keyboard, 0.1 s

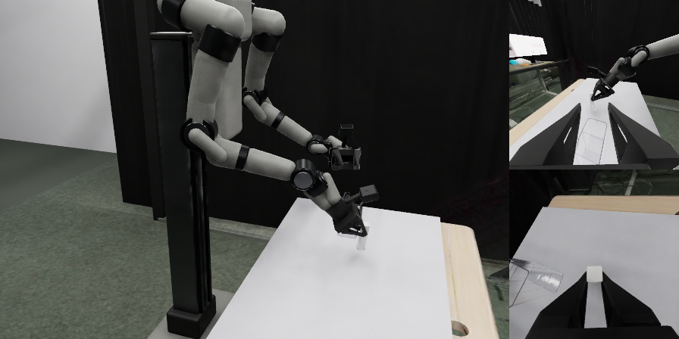R 295 552 1023, 70 70 15, -1 22 -98, 20. L 293 432 1214, -1 0 -100, -100 1 1, 44. Base. Camera 644, 0 34 94, 100 0 0

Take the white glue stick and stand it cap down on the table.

R> d1 f3 s1 k2 x3
